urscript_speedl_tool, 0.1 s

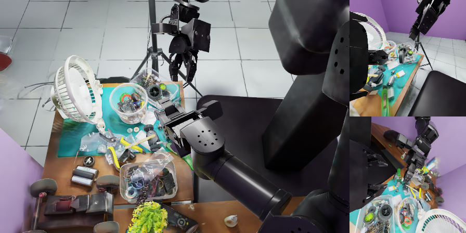R 25 713 592, -5 62 -78, -73 51 45, 55. L -37 762 486, -36 65 68, 30 76 -57, 1. Camera 889, 0 85 53, 100 0 0

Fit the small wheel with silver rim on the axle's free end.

speedl(in_tool([-0.069, 0.029, -0.066, 0.05, 0.23, -0.65]), a=5) # right
rq_move(118) # right
speedl(in_tool([0.034, 0.039, 0.019, -0.30, -0.45, -0.45]), a=5) # left
rq_move(255) # left
